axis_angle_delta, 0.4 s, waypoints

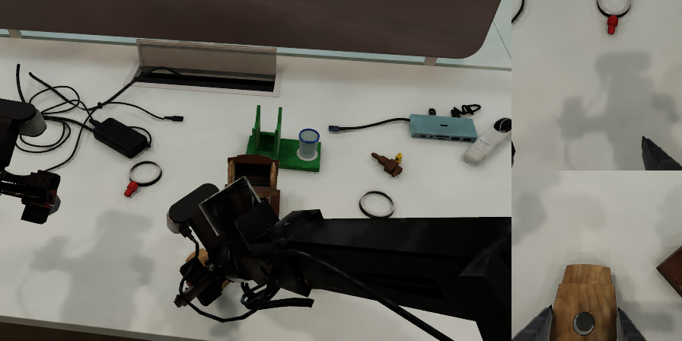R 305 50 36, 36 48 -80, 77 -63 -3, 43. L 310 292 152, 47 -8 -88, -16 -99 0, 86. Camera -37 -53 611, 68 7 -73, 11 -99 0

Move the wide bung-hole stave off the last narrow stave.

right position: 0.1 4.4 0.2; rotation: 0.64 -0.74 0.21 7.0; gripper: 3.2
left position: -0.1 0.0 -0.1; rotation: -0.24 0.96 -0.13 0.4; gripper: 8.8
